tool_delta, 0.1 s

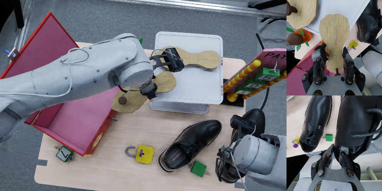R 271 795 -14, 0 100 -1, 92 0 -40, 7. L 22 721 202, 21 98 2, 41 -7 -91, 48. Camera 943, 0 97 24, 100 0 0

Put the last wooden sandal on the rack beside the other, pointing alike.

R500500500500500500493 L532509503499499511477
